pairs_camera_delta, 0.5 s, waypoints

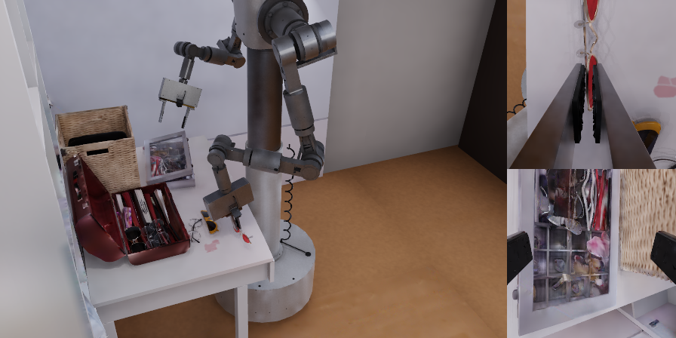R -349 -200 2235, -28 95 11, -89 -22 -40, 94. L -60 206 1894, 20 77 61, -86 44 -28, 5. Base. Camera 1303, 0 -83 -56

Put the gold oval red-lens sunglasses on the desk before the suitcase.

R: position x=+0 y=+0 z=+0 rotation rx=-0.1 ry=-0.1 rz=+0.1 | L: position x=-4 y=+6 z=+5 rotation rx=+0.1 ry=-0.4 rz=+0.3 grip=-5
